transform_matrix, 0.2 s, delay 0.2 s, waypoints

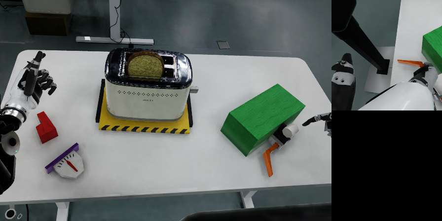R 311 -290 160, -31 70 -65, 94 15 -29, 94, tips 40 101 188, 42 210 190, 3 129 154, -17 138 147, -37 148 142. L 570 374 186, 61 -59 53, 75 21 -63, 96, tips -45 73 190, -48 201 196, -4 124 152, 14 136 145, 32 148 139. Camera -3 196 690, 62 -16 -77, -11 -99 12
right matrix: 0.103 0.944 -0.313 0.311 0.702 0.154 0.696 -0.290 0.705 -0.291 -0.647 0.160; gripper: 0.094; thumb: 0.040 0.101 0.188; index: 0.042 0.210 0.190; middle: 0.003 0.129 0.154; ring: -0.017 0.138 0.147; little: -0.037 0.148 0.142
left matrix: -0.260 0.750 0.608 0.570 -0.776 0.212 -0.594 0.374 -0.575 -0.627 0.526 0.186; gripper: 0.096; thumb: -0.045 0.073 0.190; index: -0.048 0.201 0.196; middle: -0.004 0.124 0.152; ring: 0.014 0.136 0.145; little: 0.032 0.148 0.139

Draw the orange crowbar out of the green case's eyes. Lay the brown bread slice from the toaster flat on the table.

right matrix: -0.135 0.945 -0.299 0.311 0.776 0.289 0.561 -0.280 0.616 -0.156 -0.772 0.149; gripper: 0.068; thumb: 0.034 0.111 0.189; index: 0.036 0.200 0.197
left matrix: -0.296 0.805 0.514 0.566 -0.603 0.259 -0.754 0.342 -0.741 -0.533 0.409 0.199; gripper: 0.077; thumb: -0.040 0.080 0.194; index: -0.042 0.194 0.201
